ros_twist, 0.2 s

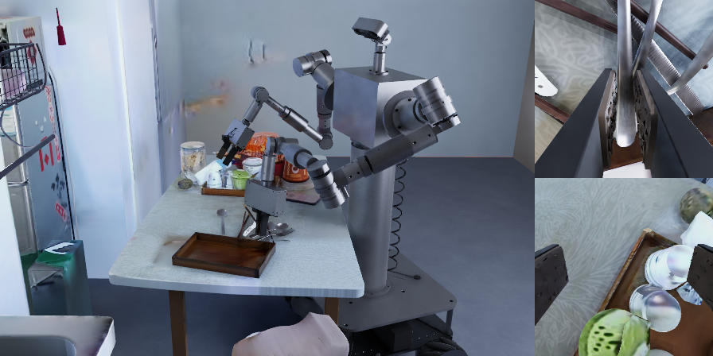R 372 -440 154, 56 0 -83, 1 -100 0, 78. L 371 5 35, 13 6 -99, -42 91 0, 11. Camera 936 1614 847, -32 -88 -34, -94 34 0

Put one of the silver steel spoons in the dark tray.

right_twist: {linear: {x: 0.000, y: 0.000, z: 0.000}, angular: {x: 0.00, y: 0.00, z: 0.00}}
right_gripper: {position: 0.078}
left_twist: {linear: {x: -0.001, y: 0.008, z: 0.039}, angular: {x: 0.00, y: 0.00, z: 0.00}}
left_gripper: {position: 0.004}
